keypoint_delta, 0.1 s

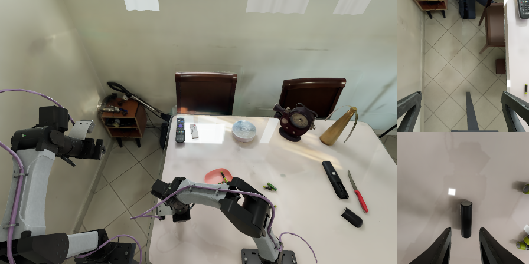R -65 851 262, 1 100 0, -14 0 99, 30. L -389 580 402, 1 88 48, 100 2 -5, 90. Camera 885, 0 76 64, 100 0 0

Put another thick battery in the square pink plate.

R499509501495499505497499496 L500500500
